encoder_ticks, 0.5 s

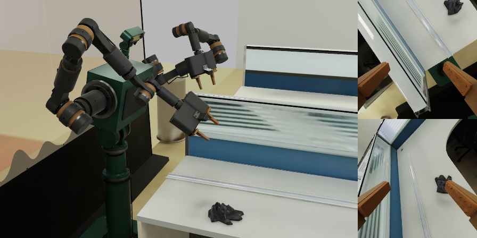R joints 65 71 107 116 18 -20 0, 552 -241 356, 75 23 -62, -21 -81 -55, 72. L joints -41 77 -22 -105 -105 105 -63, 409 185 409, 35 -10 -93, -55 -83 -12, 72. Base. Camera 952 -1670 939, -33 88 -34, 94 35 0
2789,2853,3268,3371,2250,1823,2044,72,1583,2924,1792,852,853,3244,1334,72,0,0,2048

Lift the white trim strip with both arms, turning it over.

2739,3186,3111,3092,2431,2193,1998,72,1618,3010,1847,876,871,3193,1237,72,0,0,2048
